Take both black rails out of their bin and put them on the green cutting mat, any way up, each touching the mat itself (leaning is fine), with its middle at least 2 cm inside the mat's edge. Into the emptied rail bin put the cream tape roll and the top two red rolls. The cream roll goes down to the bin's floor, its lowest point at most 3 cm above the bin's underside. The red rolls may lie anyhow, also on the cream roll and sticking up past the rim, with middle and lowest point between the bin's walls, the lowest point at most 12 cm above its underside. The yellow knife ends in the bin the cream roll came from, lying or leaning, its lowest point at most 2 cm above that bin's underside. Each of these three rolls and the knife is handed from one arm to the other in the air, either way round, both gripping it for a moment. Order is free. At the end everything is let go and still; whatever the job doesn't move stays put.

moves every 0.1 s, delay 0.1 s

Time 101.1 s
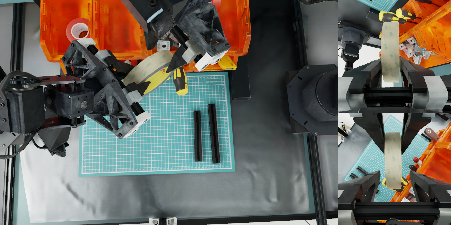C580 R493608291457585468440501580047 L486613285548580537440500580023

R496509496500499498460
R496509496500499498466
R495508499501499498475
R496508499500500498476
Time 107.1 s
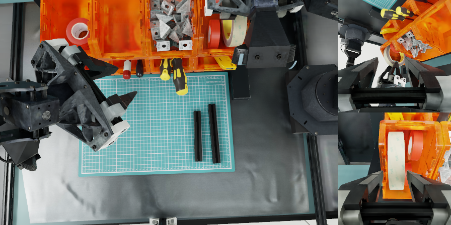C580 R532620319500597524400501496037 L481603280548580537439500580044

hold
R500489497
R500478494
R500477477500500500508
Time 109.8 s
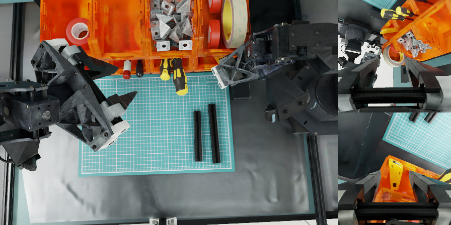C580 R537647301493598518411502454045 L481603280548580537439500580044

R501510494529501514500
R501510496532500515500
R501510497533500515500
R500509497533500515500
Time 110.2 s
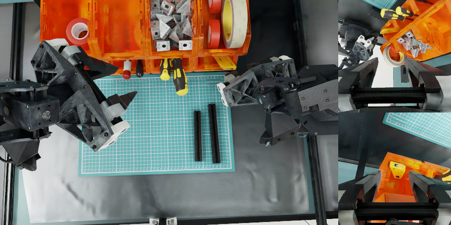C580 R538653299479583552408502460045 L481603280548580537439500580044

R499509498528500512500
R499507499524500510500
R497507505515500506500
R495507510509499503500
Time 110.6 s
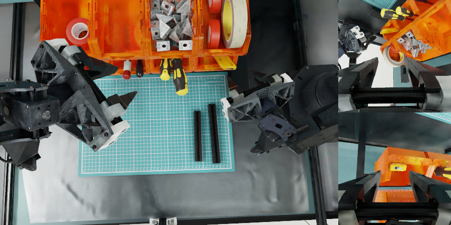C580 R538656299470559575408501462045 L481603280548580537439500580044

R494507512504499502500
R494507514
R496504510
R498502506
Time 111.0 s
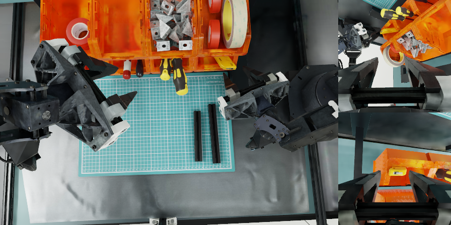C580 R537659302468556577408501461045 L481603280548580537439500580044

R499500503
R499499502
R499499503
R499499503
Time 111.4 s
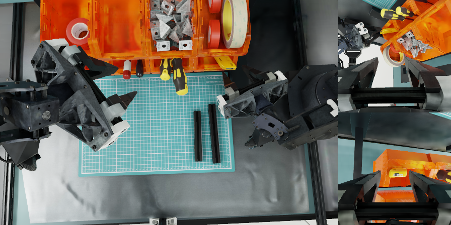C580 R537659303468556577408501461045 L481603280548580537439500580044

R499499502
hold
hold
hold
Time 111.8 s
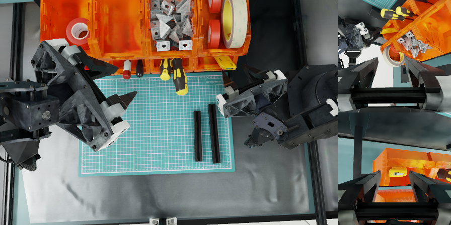C580 R536659303468555577408501461045 L481603280548580537439500580044

R496500499
R491500499
R488500497
R486497496499501501500
R487497495498502500500
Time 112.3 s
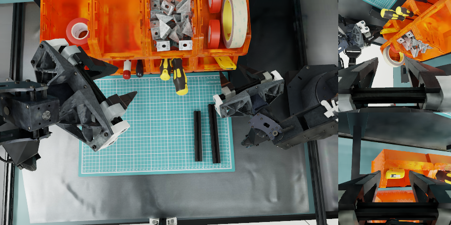C580 R534660303469554578408502462045 L481603280548580537439500580044

R488497495498503500500
R489497495498503500500
R489497495498503500500
R489497495498503500500
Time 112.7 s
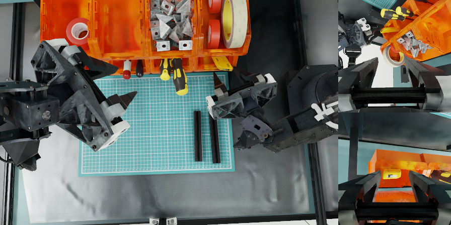C580 R531660302471555578407501464045 L481603280548580537439500580044

R489497495498503500500
R492497496
R495497497
R497497498
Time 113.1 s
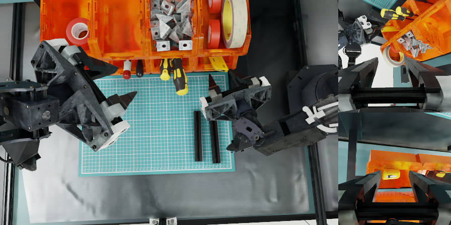C580 R528660301474557578405501468045 L481603280548580537439500580044

R497496498
R497497498
R497496498
R498497499
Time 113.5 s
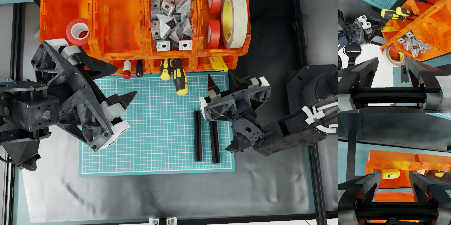C580 R528660300474557578405501468045 L481603280548580537439500580044

R499498500
hold
hold
R502498502500504500500
R504497503500509500500
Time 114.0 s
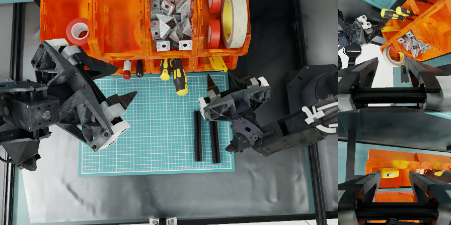C580 R528659300474557578405501468045 L481603280548580537439500580044

R504498507500510500500
R503500508500510500500
R501503511500506500500
R498504512500503500500
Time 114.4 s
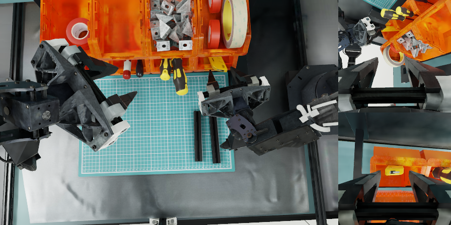C580 R529658303482557580403501478045 L481603280548580537439500580044

R496505512
R496505511
R495505510
R495506509
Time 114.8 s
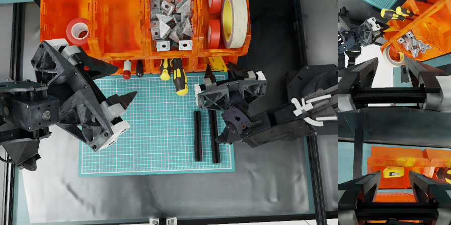C580 R528659306484558580402500480045 L481603280548580537439500580044

R497505506
R499503503
R500502501500500499460
R500502500501500499460
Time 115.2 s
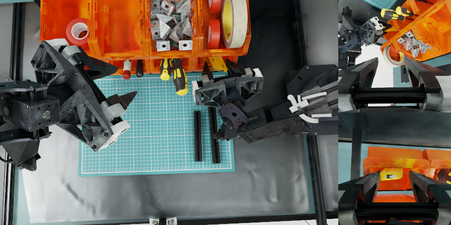C580 R526660308484558580402500480045 L481603280548580537439500580044

R501503500501500499469
R500502500500500500470
R500502500500500500470
R501502500500500500470
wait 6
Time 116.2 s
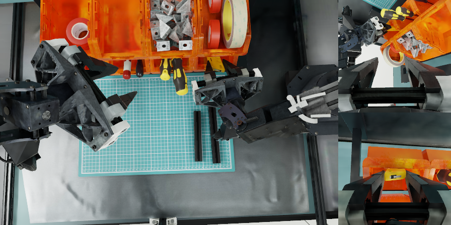C580 R526660308484557580402500480031 L481603280548580537439500580044

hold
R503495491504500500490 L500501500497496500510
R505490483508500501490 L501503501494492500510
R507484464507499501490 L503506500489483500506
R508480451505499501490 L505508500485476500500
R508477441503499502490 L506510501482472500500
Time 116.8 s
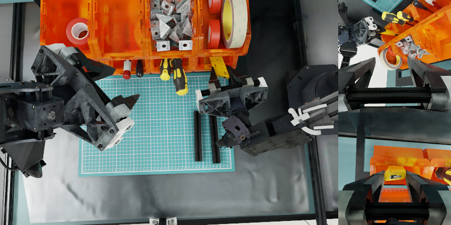C580 R529659304485552584402502481031 L480604280545582536433505574053

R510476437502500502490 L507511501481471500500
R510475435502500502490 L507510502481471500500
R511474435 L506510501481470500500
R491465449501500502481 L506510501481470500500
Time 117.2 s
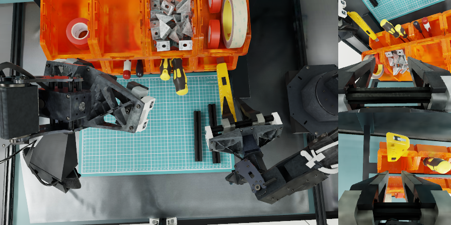C580 R533651281484549586402502480010 L482608279533590530410520539053

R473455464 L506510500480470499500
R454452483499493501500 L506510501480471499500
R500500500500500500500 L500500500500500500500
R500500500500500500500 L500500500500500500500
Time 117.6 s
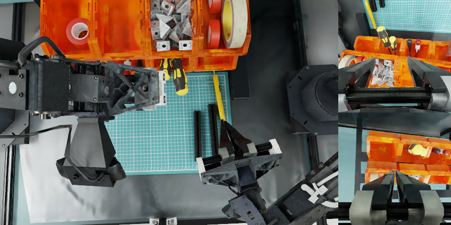C580 R526641269481548585403503476000 L484612280525594521403525504053

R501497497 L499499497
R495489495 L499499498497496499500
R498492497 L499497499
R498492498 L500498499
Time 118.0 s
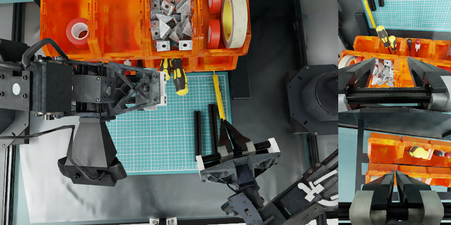C580 R526643269482548586403505477000 L484612279525594522403524504053

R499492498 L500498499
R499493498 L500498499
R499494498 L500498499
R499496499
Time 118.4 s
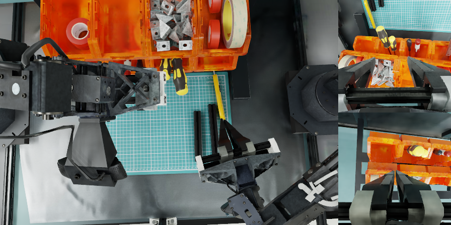C580 R526642269482548586403504477000 L484612279525595521403524504053

R500497499
R501498499
R501498499
hold
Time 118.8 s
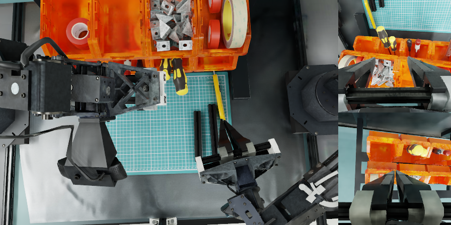C580 R526641269481548586403504477000 L484612279525595521403525503053

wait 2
R503507505495500500540
R506515509490501499540
R512529519481503497530
R516540527475504496510
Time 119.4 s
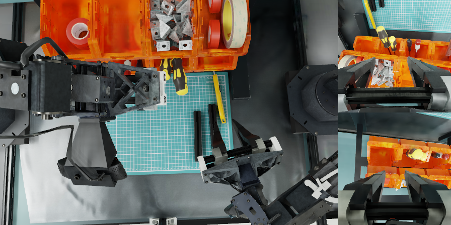C580 R527644269481555581403503475034 L484612279525595521403525503053

R518548533470506496500
R519553533468506495500
R516557534468506495500
R514561535468506495500
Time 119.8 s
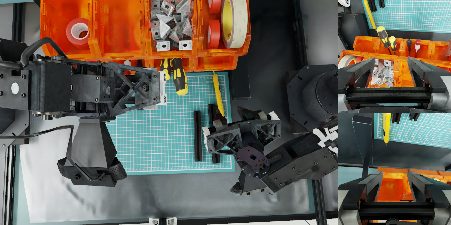C580 R532659279487581557402500479040 L484612279525595521403525503053

R508561534470506495500
R504560533472506495500
R502548525479506496500
R503539518485506497500
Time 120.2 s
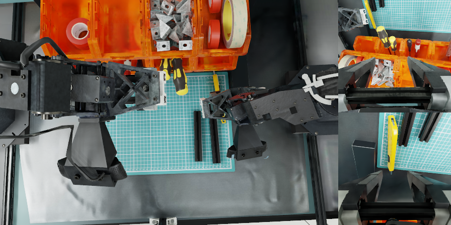C580 R534676290494596527401498483040 L484612279525595521403525503053

R504526508491504497500
R505517504495503497500
R506512501498503497500
R506511501499502497500
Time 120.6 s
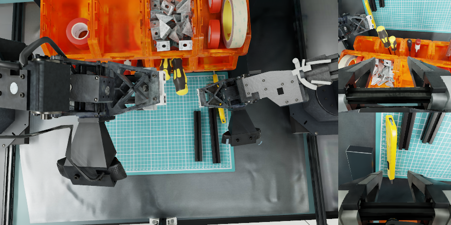C580 R533681293494598518401497485040 L484612279525595521403525503053

R506511501499502497500
R506510501499502497500
R505508501499502497500
R502504501
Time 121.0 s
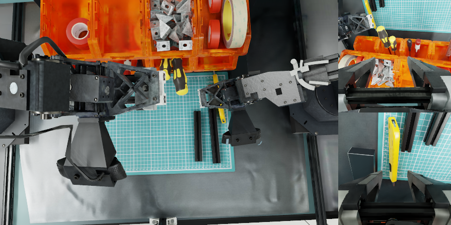C580 R534683293496598517401499486040 L484612279525595521403525503053

R502502501
hold
hold
hold
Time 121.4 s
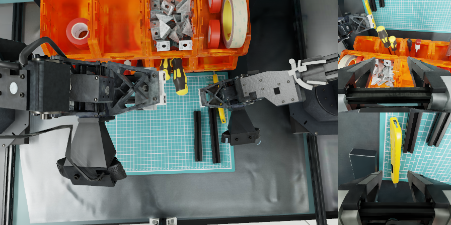C580 R535684293498599517401500487040 L484612279525595521403525503053

hold
R499510505501500497494
R498520510501500493494
R497523512501500493500
R494521512501499494500
R493515507501499497500
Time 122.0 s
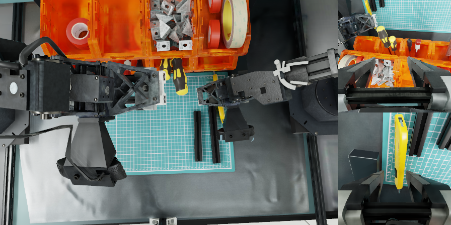C580 R536690296505598518401507488035 L484612279525595521403525503053

R494511505
R495509503
R495509503
R497510504
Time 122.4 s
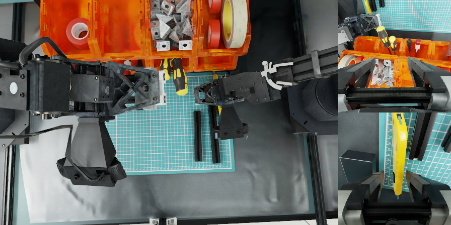C580 R535696298508598518401510488035 L484612279525595521403525503053

R498510504
R499507503
R500503501
R501501501500500500466
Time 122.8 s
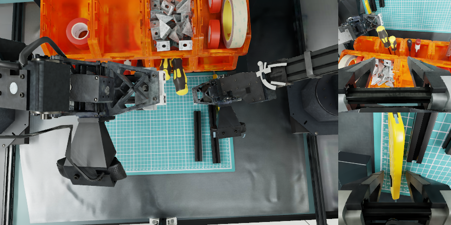C580 R534699299507598518401510487035 L484612279525595521403525503053

R500500501500499500466
R501500501500500500480
R500499500500499500489
R499499500500499501489
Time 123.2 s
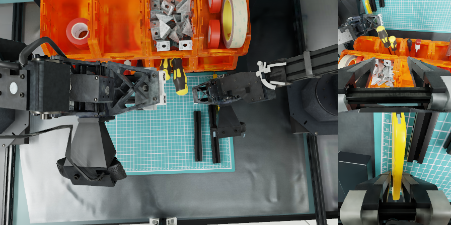C580 R534699299508598518401510488012 L484612279525595521403525503053

R500499500500499500489
hold
hold
hold
hold
